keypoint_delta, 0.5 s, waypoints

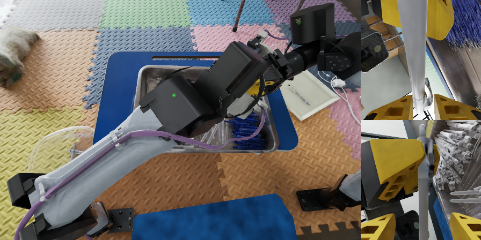R 167 329 258, -89 27 -37, 19 95 23, 47. L 117 331 290, 33 50 80, -42 83 -35, 15. Camera 474, 4 89 45, 100 -5 0

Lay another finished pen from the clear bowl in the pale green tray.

R500500499508546512490456491 L499499500507489504494513494
